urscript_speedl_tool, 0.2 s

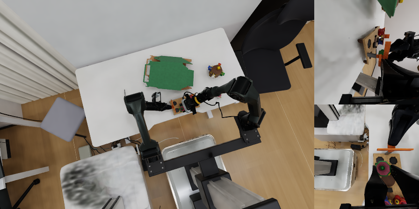R 184 1166 220, -53 81 -24, -36 4 93, 40. L 92 1173 228, 90 44 3, 44 -90 2, 0. Camera 1255, 0 98 21, 100 0 0

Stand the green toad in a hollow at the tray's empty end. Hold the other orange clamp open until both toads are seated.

speedl(in_tool([0.020, 0.020, 0.043, 0.00, 0.00, 0.00]), a=5) # right
rq_move(172) # right
speedl(in_tool([0.000, 0.000, 0.000, 0.00, 0.00, 0.00]), a=5) # left
rq_move(255) # left
